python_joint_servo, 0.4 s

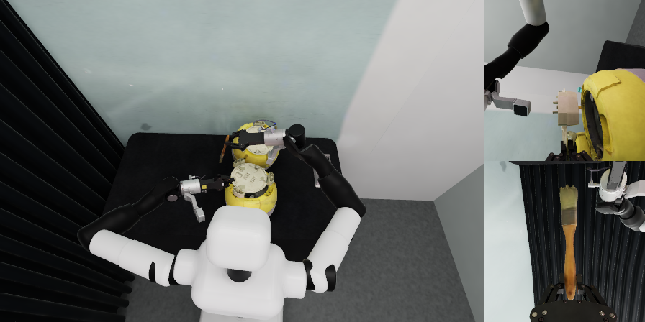R joints 76 32 -54 -86 -115 -36 -48, 461 66 468, 3 98 -21, -100 3 -1, 18. L joints -60 73 83 -109 16 -34 10, 396 49 274, 25 -96 -8, -15 5 -99, 4. Camera -179 -13 1346, 53 2 -85, 4 -100 0
right.servo_j([1.333, 0.550, -0.940, -1.497, -2.012, -0.634, -0.841])
right.gripper.move(0.018)
left.servo_j([-1.052, 1.276, 1.454, -1.895, 0.280, -0.599, 0.166])
left.gripper.move(0.004)

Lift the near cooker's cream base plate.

right.gripper.move(0.000)
left.servo_j([-1.043, 1.334, 1.456, -1.921, 0.295, -0.569, 0.205])
left.gripper.move(0.000)
